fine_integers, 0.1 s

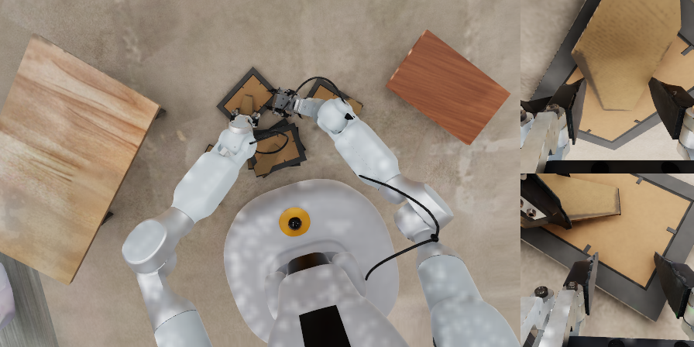R 489 -37 25, 38 58 -72, 84 -54 2, 47. L 472 43 29, 28 -14 -95, 45 89 0, 51. Camera 467 -19 1162, -20 8 -98, -31 -95 -1
48932,-3682,2481,-23047,-12736,-9409,4679,47226,4280,2938,6561,27542,-1083,5099

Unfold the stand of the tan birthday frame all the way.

48230,-4423,1523,-23270,-12746,-9113,4634,47603,4041,3750,6764,28397,-760,1058
